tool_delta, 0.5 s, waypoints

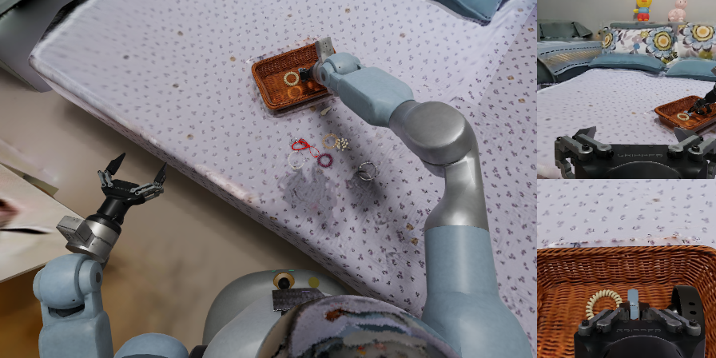R 121 892 701, -22 77 59, 94 0 35, 11. L -286 662 283, 25 26 93, 97 -3 -25, 104. Camera 926, 0 94 33, 100 0 0

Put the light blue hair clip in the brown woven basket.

R501499505500501499513
